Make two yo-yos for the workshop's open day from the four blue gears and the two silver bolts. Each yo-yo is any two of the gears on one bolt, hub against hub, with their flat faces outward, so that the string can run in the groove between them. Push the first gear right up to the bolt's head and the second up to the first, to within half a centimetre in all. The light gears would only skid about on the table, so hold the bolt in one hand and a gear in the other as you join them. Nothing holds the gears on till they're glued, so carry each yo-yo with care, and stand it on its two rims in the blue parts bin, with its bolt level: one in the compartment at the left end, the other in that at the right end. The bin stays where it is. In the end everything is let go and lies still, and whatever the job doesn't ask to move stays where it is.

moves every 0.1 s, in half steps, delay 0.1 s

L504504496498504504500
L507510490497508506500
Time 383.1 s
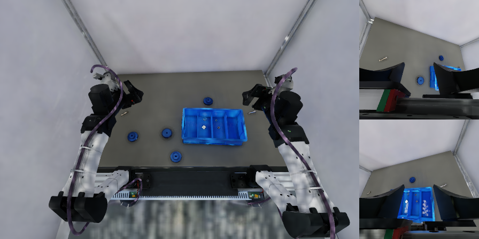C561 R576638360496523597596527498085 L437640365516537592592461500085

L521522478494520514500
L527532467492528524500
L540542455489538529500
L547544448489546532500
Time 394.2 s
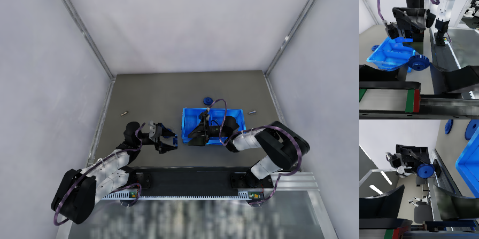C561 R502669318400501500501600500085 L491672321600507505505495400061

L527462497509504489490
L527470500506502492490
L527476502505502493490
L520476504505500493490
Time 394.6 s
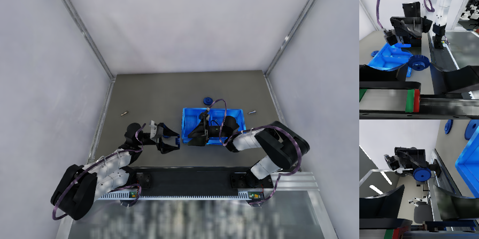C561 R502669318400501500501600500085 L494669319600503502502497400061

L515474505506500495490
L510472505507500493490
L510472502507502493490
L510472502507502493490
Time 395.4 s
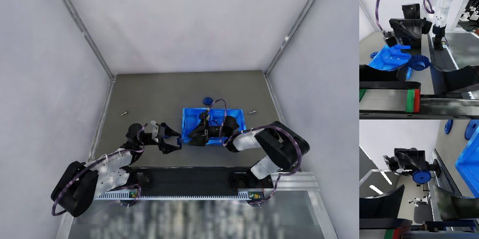C561 R502669318400501500501600500085 L496668319600502502502498400061

L504486504
L501492501
hold
hold
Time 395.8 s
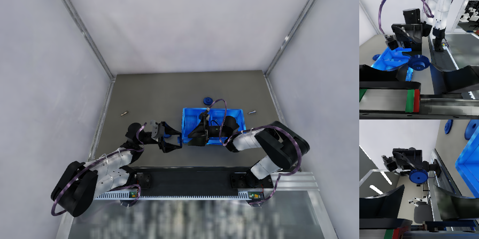C561 R502669318400501500501600500085 L496666320600500502502499400061

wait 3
R493498501
R484496501
R474496502
R467494506
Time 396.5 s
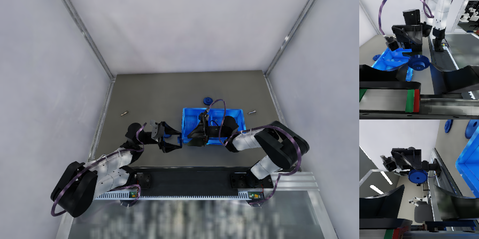C561 R501669317400502498502600499085 L496666320600500502502500400061

R468496510
R474496510500506500500
R477498510500506500500
R480498511501506501500
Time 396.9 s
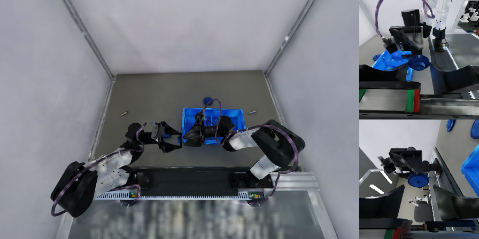C561 R497669317400502497502600499085 L496666320600500502502500400061

R483498511501506501500
R483496511501506501500
R484492509503506503500
R487490509503506503500
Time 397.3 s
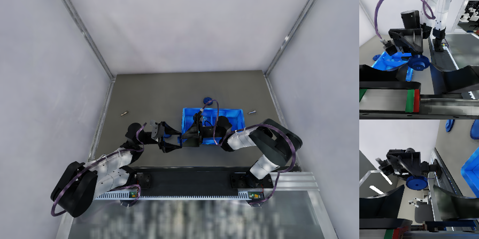C561 R494669317400502498503600498085 L496666320600500502502500400061

R490492510
R495492510
R495492510
R497492508
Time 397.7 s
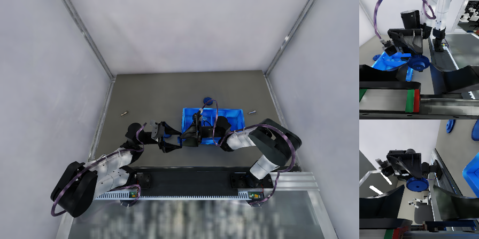C561 R493669317400502498502600499085 L496666320600500502502500400061

R497492508
R497494506
R498494504
R499496501501500501460
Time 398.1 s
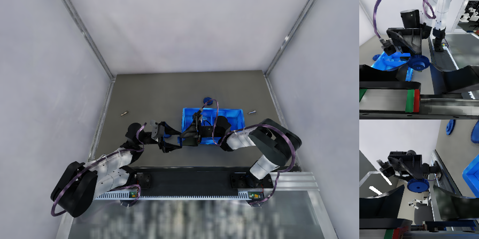C561 R493669318400502500502600499085 L496666320600500502502500400061

R500496500501500501460
R500496500501498501460
R500498500500500500460
R500498500500500500460
